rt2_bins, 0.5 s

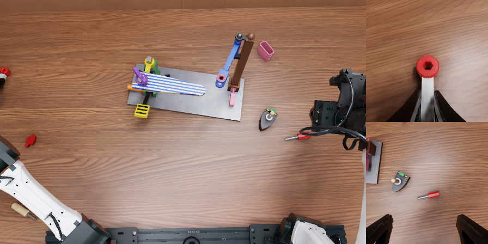R 273 -315 233, 45 -4 -89, -8 -100 0, 69. L 485 602 20, 69 -20 -70, -27 -96 1, 11. Camera 27 32 912, 33 -1 -95, -2 -100 0

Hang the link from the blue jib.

0 128 128 128 128 128 128 67 98 81 138 128 131 99 255
